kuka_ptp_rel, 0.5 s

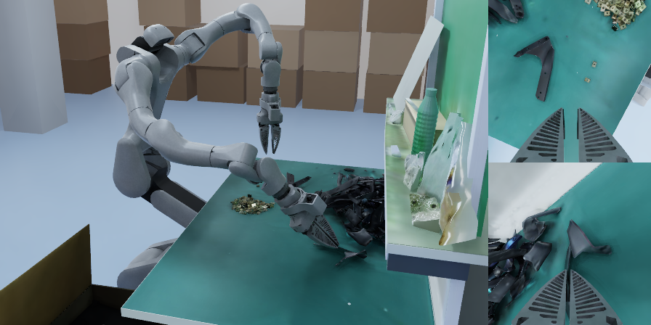R joints -26 -39 -25 -55 89 -56 -15, 735 -304 30, 59 31 -74, -21 -83 -51, 3. L joints -64 54 141 -127 -101 65 -1, 364 234 116, 1 0 -100, -87 -50 0, 24. Camera 964 -1733 812, -32 88 -34, 94 34 0

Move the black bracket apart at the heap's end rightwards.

R: PTP_REL {A1 -3.70, A2 -4.02, A3 5.46, A4 -7.62, A5 6.70, A6 -3.83, A7 -7.11}
R: GRIP(0.0)
L: GRIP(25.3)
